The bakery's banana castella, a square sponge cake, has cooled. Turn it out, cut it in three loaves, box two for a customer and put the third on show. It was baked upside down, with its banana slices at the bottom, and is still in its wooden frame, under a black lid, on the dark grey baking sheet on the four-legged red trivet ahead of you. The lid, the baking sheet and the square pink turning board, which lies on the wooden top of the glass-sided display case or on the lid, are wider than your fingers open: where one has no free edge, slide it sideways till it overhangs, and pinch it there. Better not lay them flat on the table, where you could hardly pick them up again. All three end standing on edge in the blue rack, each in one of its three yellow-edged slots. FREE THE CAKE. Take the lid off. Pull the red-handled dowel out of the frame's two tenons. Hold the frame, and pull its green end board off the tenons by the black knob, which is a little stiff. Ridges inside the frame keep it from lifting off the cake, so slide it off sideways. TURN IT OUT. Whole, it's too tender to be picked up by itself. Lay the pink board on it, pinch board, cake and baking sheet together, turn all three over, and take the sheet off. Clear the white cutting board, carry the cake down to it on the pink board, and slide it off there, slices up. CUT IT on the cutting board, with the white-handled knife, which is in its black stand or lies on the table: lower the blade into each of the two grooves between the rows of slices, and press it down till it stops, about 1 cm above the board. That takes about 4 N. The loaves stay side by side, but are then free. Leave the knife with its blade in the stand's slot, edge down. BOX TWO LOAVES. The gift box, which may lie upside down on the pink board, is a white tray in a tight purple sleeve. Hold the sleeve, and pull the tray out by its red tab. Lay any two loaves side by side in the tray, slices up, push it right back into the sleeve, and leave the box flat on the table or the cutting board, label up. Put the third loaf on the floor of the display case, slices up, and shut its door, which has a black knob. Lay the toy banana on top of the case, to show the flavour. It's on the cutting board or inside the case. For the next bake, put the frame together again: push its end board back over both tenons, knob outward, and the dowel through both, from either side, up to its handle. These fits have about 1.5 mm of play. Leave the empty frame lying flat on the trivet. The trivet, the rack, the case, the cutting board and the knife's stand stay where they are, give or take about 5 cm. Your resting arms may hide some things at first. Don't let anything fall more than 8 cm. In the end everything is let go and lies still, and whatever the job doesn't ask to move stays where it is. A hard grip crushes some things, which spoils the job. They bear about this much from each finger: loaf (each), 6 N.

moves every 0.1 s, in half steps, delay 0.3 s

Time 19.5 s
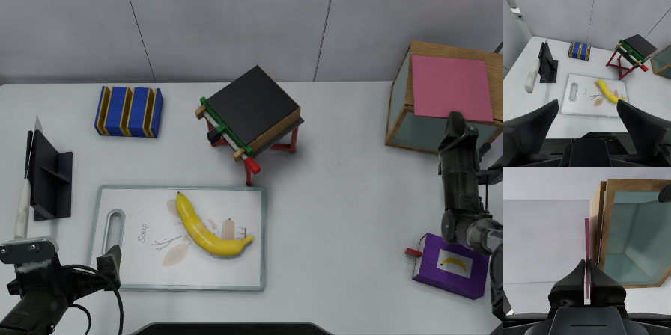C565 R597705373516506599498600495005 L435689301508570571598483505100

R500506500 L546496576485484479500
R500504500 L550498576483482478500
R498504499501498503516 L551500574485482479500
R498504499501498503516 L556500574485482479500
R498504499499498502511 L558504573485480479500
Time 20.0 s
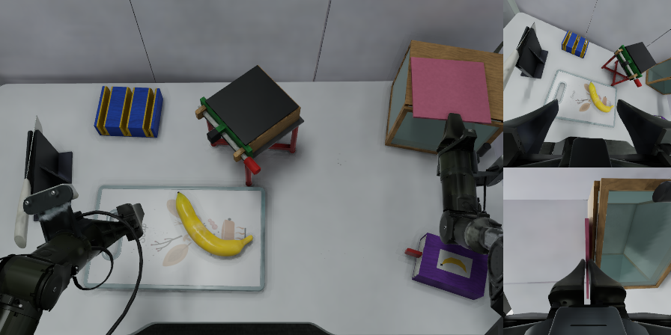C565 R597706373516505599498600495005 L443689316512577562594470519100

R500508500 L561502572487480479500
R500510500 L562506570487480479500
R500508500 L564508569487480479500
R500506500 L546506546491486485500
R498504484 L548508544492484483500
